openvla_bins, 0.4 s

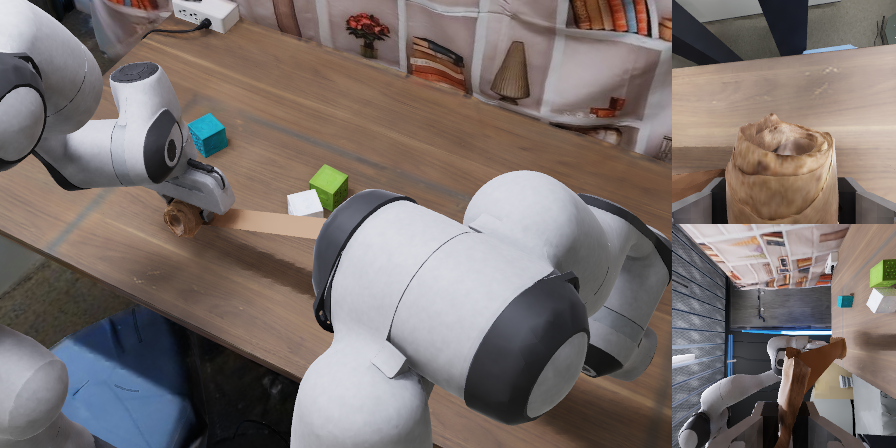R 136 41 1005, -87 -44 22, -9 58 81, 8. L -248 -27 1273, 13 67 73, -86 -29 42, 59. Camera 1110, 0 -61 -79

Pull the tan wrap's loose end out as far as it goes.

129 128 128 128 128 128 130 127 128 128 128 128 128 171
